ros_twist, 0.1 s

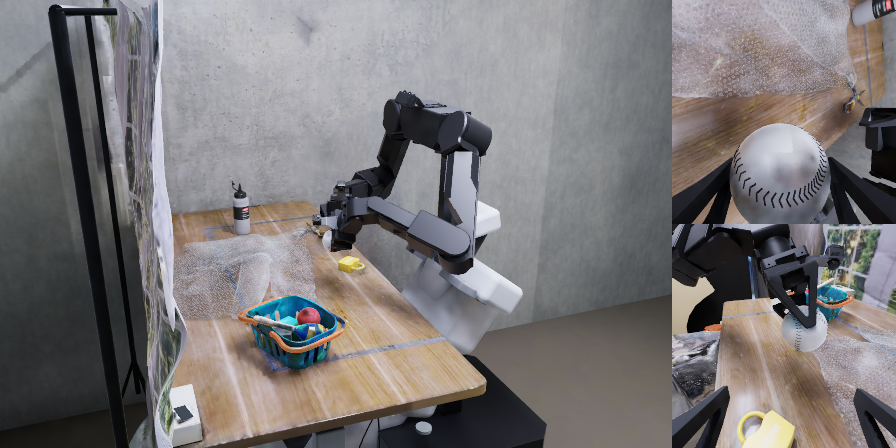R 294 -49 157, 34 93 -12, 94 -35 0, 97. L 364 73 149, 15 -68 -72, -26 -73 63, 71. Camera 947 1686 824, -32 -88 -34, -94 34 0

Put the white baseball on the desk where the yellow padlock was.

right_twist: {linear: {x: 0.000, y: 0.000, z: 0.000}, angular: {x: 0.00, y: 0.00, z: 0.00}}
right_gripper: {position: 0.098}
left_twist: {linear: {x: -0.035, y: -0.052, z: 0.010}, angular: {x: -0.11, y: -0.01, z: 0.06}}
left_gripper: {position: 0.031}
